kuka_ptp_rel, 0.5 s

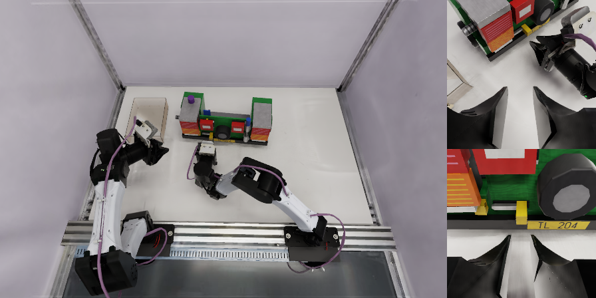R joints 65 139 73 66 70 -1, 358 85 58, 100 -9 0, -9 -100 1, 24. L joints 12 48 42 -27 52 27, 258 237 218, 68 -65 -34, -69 -72 0, 32. Camera -173 12 956, 50 1 -87, 2 -100 -1

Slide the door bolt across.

R: PTP_REL {A1 -1.83, A2 1.06, A3 2.44, A4 -1.45, A5 -1.74, A6 0.13}
R: GRIP(28.3)
L: GRIP(32.6)
